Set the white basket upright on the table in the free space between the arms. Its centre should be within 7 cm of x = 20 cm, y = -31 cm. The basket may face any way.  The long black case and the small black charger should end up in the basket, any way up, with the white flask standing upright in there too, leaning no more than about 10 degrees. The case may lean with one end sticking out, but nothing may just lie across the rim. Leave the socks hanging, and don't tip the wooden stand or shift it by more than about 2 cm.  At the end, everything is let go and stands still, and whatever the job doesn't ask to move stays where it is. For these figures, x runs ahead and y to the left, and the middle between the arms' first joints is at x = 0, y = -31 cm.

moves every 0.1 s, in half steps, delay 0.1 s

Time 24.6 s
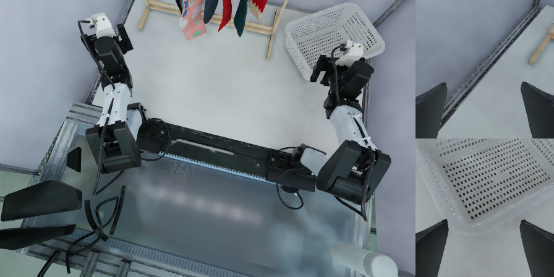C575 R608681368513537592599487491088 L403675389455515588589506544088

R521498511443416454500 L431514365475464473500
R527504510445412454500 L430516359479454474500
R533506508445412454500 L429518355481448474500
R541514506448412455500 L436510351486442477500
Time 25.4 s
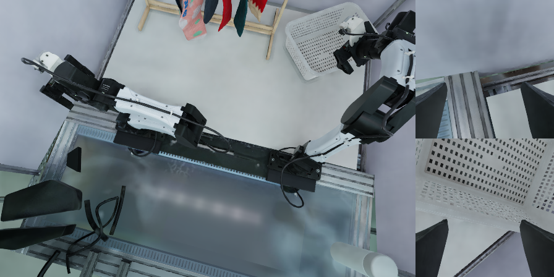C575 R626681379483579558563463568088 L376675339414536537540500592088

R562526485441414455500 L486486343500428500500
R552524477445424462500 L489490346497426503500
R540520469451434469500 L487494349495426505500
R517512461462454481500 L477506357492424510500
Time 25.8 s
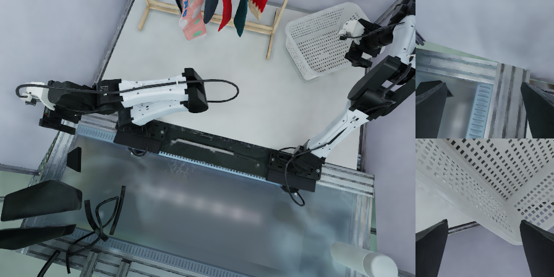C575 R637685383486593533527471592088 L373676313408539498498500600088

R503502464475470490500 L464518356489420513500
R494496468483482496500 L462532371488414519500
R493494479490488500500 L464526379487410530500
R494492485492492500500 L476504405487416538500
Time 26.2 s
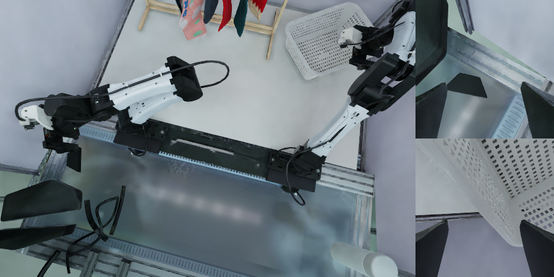C575 R640687380488597521512480597088 L370684295416541464463506593088

R493494487494494501500 L488482418486424545500
R495496489494496501500 L497458437488442544500
R494500493 L499452455493460537500
R497500497 L501456469495474528500
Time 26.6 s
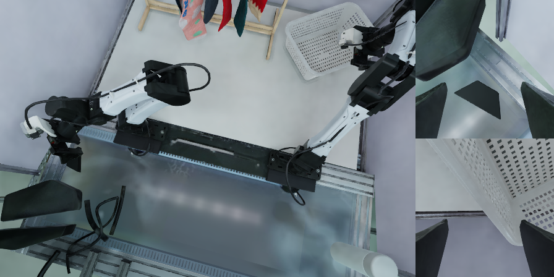C575 R639685379488597519509482598088 L368690286427532440439508579088

L500466482497484521500
L501478487499490515500
L500484492501492512500
L500490494500494508500
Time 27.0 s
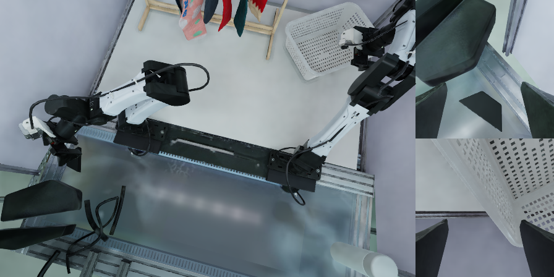C575 R639686378487598518509484598088 L368686284429525434433504574088

L501494496499496504500
hold
hold
L500506502
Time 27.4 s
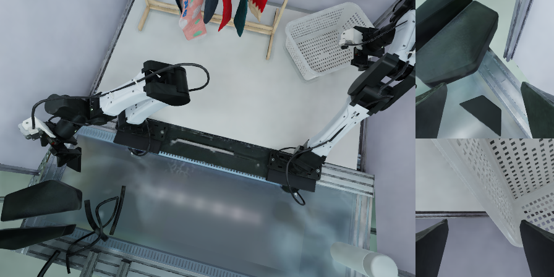C575 R639686378487598518509484598088 L368684283430522432431502572088

L500504502
L500504502
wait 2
R499516504 L492514502517498492500
R500532506 L485528499532494486500
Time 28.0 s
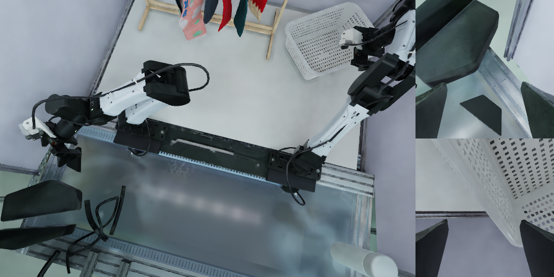C575 R639686378487598518509484598088 L368685283430523432431502572088

R496556509 L480540501555484480493
R492574510 L478548501570474474493
R491582513 L489556505580464472491
R492582516 L503562512583458471500
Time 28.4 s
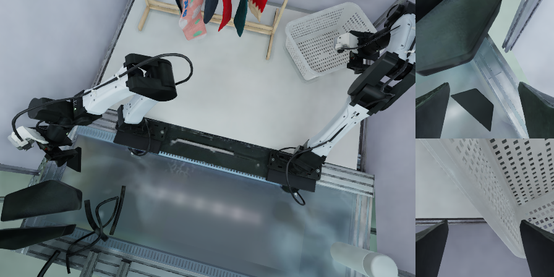C575 R639693378486598517509484598088 L364689282439544434424493565081

R494572516 L522564515582450471494
R495562514 L532556519579442470500
R496542509 L536550522575436469494
R495526505 L541544525572432468500
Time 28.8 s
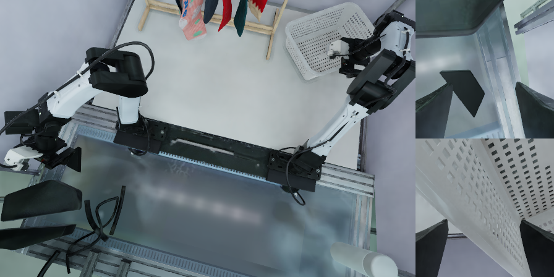C575 R638702380487598517508484598088 L363697282462573443410485541075

R494516501 L547536523564432468495
R493514498 L549530525556434468500
R490514494 L545526524544444470500
R490516492 L541524523534454473500
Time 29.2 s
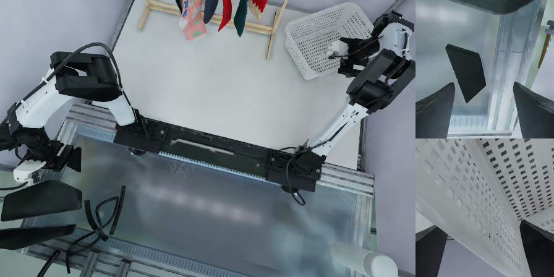C575 R639703381488597519508482598088 L366703283489590458401491507070

R490512494 L533526518522466480500
R495506497 L526526512515476484500
L516530508508484490500
L514538505506490490500
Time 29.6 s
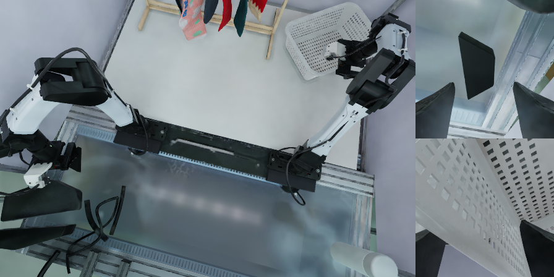C575 R637705381487598518509484598088 L369707284502594466400499491070

L514548505504494493500
L516558504504496493500
L516554504502496493500
L511544503
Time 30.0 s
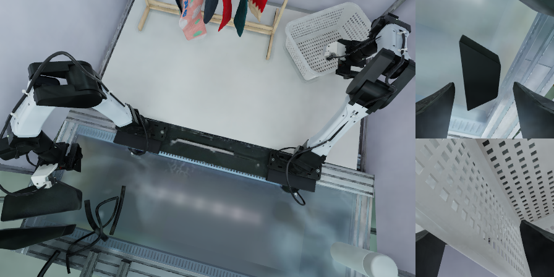C575 R637705381487598518509483598088 L369714285504594467401501489070

L507526502
L509514502
L509508502
L513506503502500493500
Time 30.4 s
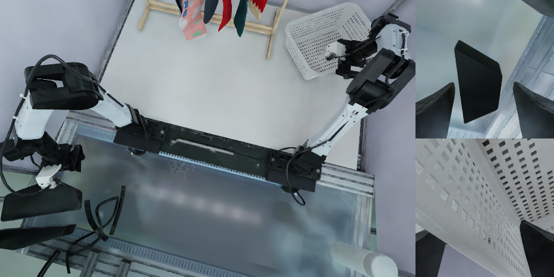C575 R637705381487598518509483598088 L369718285503594466401499488070

L518506506504500493500
L518506506504500491500
L518506506504500491500
L518506506504500493500
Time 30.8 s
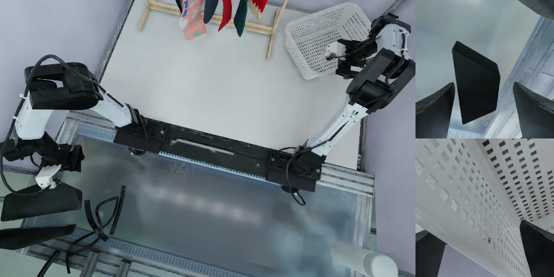C575 R637705381487598518509483598088 L369718285503594466401499488070

L514502505503500495500
L509500502
L509500502
L507500502
L507500502
L507500502
L506500500
L507500502
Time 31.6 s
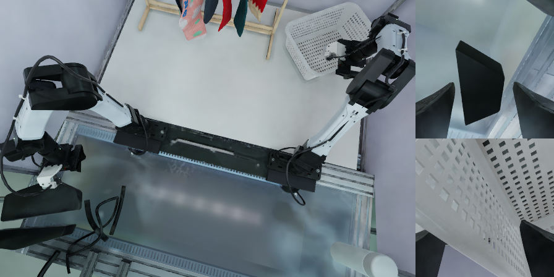C575 R637705381487598518509484598088 L369719285505594467401501488070

L506500500
L504500501
hold
hold
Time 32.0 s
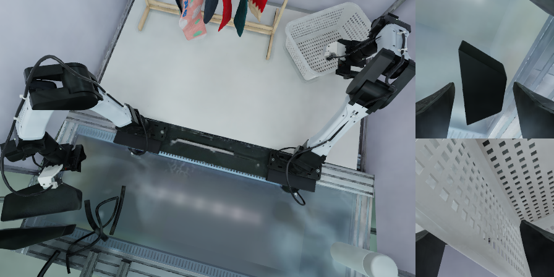C575 R637705381487598518509484598088 L370719285505594468401501487070

hold
R500498500500500500460 L502500501500500498460
R500500500500500500460 L502500501500500498460
R500500500500500500460 L502500500500500498460
R502498500502500500460 L500500498500500498460
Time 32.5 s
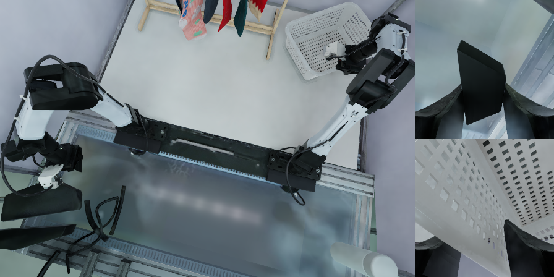C575 R637705381487598518509484598048 L370719285505595468401501487042

R500500500500500500460 L498500499500500498460
R499500496498502500469 L500500498500500498460
R502504483492508502487
R499506480492506502500
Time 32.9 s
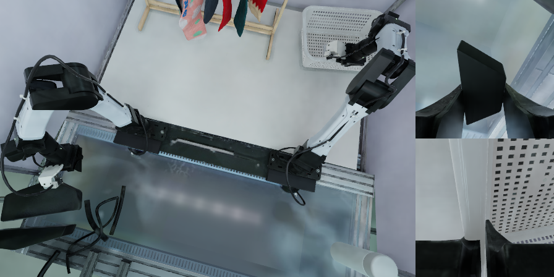C575 R637704384487597522506479598005 L370719285505595468401501487042

R497506480492506502500
R496506483493504504500
R488486476497504503496 L498472499498502500490
R482466469500504502496 L498444500
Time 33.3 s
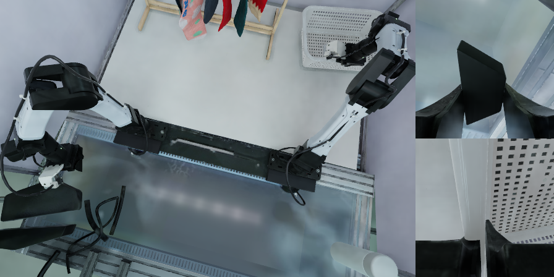C575 R637704384488597522506479598005 L371719286507595469401503487042

R465446449504504501496 L501410506500510502490
R451428436511504501496 L496378509500516508490
R433426420514502499496 L499372519502534510490
R424426418518500498496 L508386531506546509490
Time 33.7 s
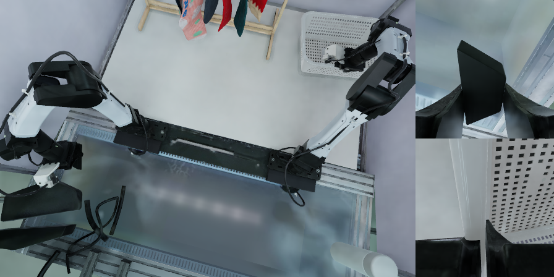C575 R632701372487598518512484598005 L374709287510595470401508491042

R414436418523500494496 L517416545515566502490
R407444426527498491496 L520438555520580499490
R393456434529496491496 L514446554521590503490
R388462446531496490496 L507448554520598507490
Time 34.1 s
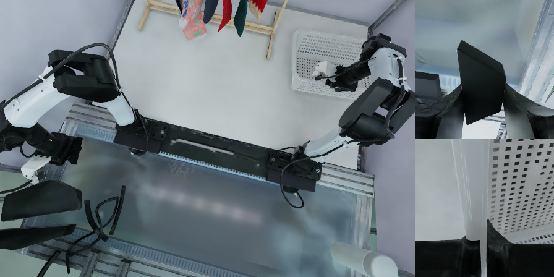C575 R616696348486598514517489598004 L379698292507596474403512519042

R384468457531498490496 L504448550519602512490
R379474462531502490496 L504452549520604514490
R378480466527504493496 L503456545518606516490
R376484467526508496496 L502458543517606518490
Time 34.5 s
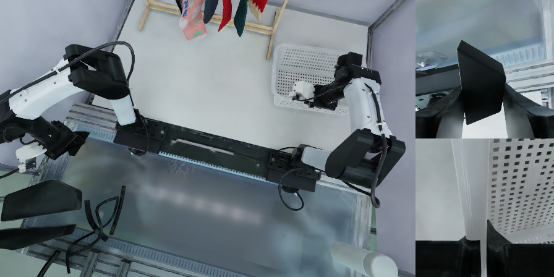C575 R596696332490598516516486598004 L384692298501599484421510561042

R381486476524510498496 L500460541515606521490
R383488484523514501496 L500462541514606523490
R378486499523516502496 L499466539513608526490
R371486511524520504496 L498468540513608528490
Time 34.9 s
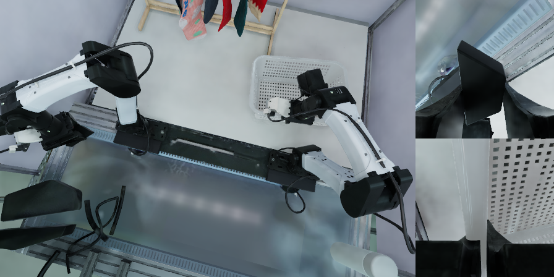C575 R577696320493598516512484598004 L388688303493599493458503591042

R353486522524520506496 L498470540512608530490
R335486531523520511496 L496474542512608530490
R311482537525518517496 L493476547510608531490
R293482537526516520496 L490478550510606533490
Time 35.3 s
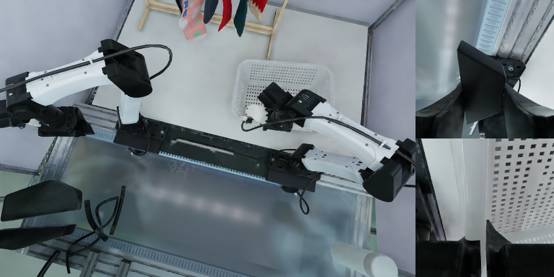C575 R560697315502598518514482597004 L391684307485599503505498600042

R292488533525512525496 L484480562512604530490
R295490528521510528496 L482482570512602530490
R317496535521508528496 L482484585513602526490
R336498537519504526496 L482484595514598521490
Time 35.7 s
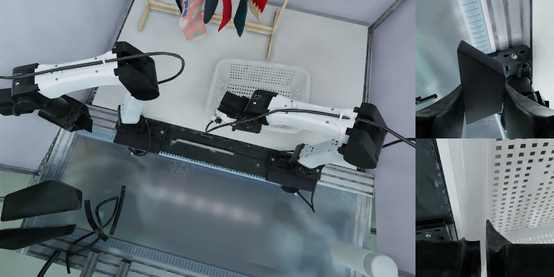C575 R536699315505598520519479596004 L392681313483598514552497586042

R365506538515500525496 L488484602515594519490
R387510534512496524496 L493482605516590517490
R409512531510494522496 L500480607516588515490
R422512526507490521496 L504478608518586514490
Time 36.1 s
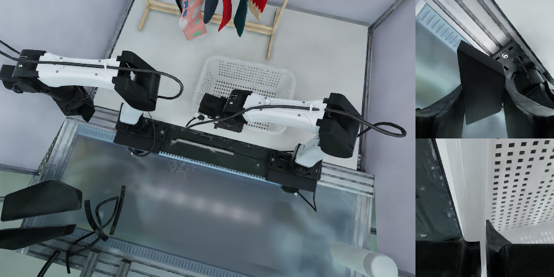C575 R524702317504597523525477594004 L394681326492597522586496551042

R431504521507488521496 L512478608519584512490
R435498520507488521496 L519478609521582509490
R438496517505488519496 L531478608521578509490
R440494517505486519496 L540478610522578507490
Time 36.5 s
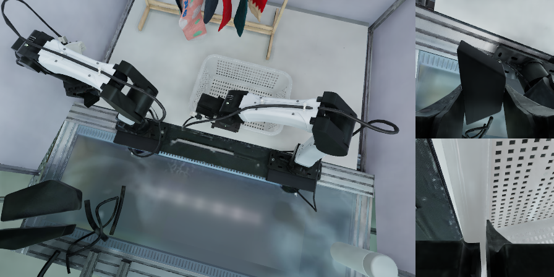C575 R522704318503597523527477594004 L399680338503597524599495509042

R442494516505486519496 L553478606524576504490
R442494516507486519496 L560478602523574502490
R444492516506488517540 L571480596523572501490
R450490514506488517540 L580480591522572499490
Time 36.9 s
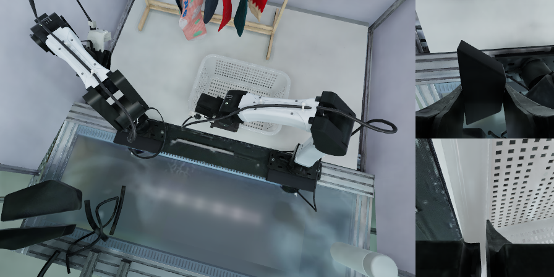C575 R520705319501597524526477594007 L408680350513597521595495468042

R460492512504492516540 L589480583522570497490
R481498505502496508521 L595480577521570495490
R496500499499498502516 L605480565520570491490
R501500498500500500508 L611480557520570489490
